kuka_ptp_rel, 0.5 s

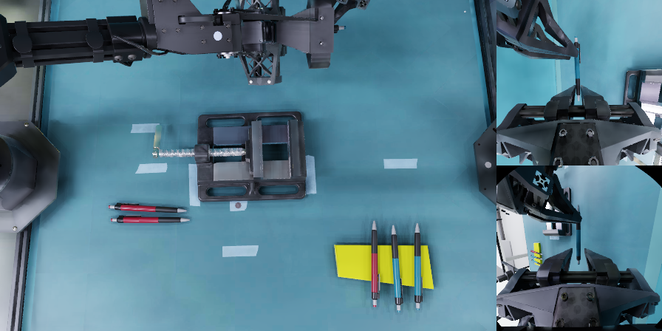R joints -48 20 0 34 80 -53, 231 -105 141, -47 33 -82, 87 1 -49, 27. L joints 16 21 1 31 41 2, 213 -30 127, 46 -36 -81, -87 0 -49, 9. Camera -156 1 782, 22 3 -98, -1 -100 -4

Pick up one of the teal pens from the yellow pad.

R: PTP_REL {A1 0.36, A2 0.22, A3 0.84, A4 0.41, A5 -1.01, A6 -0.49}
R: GRIP(27.0)
L: GRIP(0.0)
